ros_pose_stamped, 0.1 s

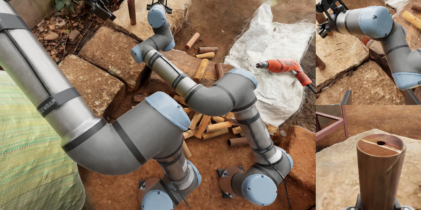R 989 64 207, 81 -22 -55, -27 -96 -1, 36. L 699 309 457, 17 -52 -84, -95 -30 0, 67. Camera 190 234 924, 29 -11 -95, -12 -99 7
right_pose: {position: {x: 0.9892, y: 0.0643, z: 0.2065}, orientation: {x: 0.872, y: -0.122, z: 0.471, w: 0.060}}
right_gripper: {position: 0.0359}
left_pose: {position: {x: 0.6992, y: 0.3092, z: 0.4567}, orientation: {x: 0.774, y: -0.565, z: 0.232, w: 0.169}}
left_gripper: {position: 0.0674}

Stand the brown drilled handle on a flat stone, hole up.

right_pose: {position: {x: 0.9893, y: 0.0644, z: 0.2070}, orientation: {x: 0.873, y: -0.121, z: 0.469, w: 0.061}}
right_gripper: {position: 0.0000}
left_pose: {position: {x: 0.6992, y: 0.3090, z: 0.4568}, orientation: {x: 0.773, y: -0.565, z: 0.232, w: 0.169}}
left_gripper: {position: 0.0672}
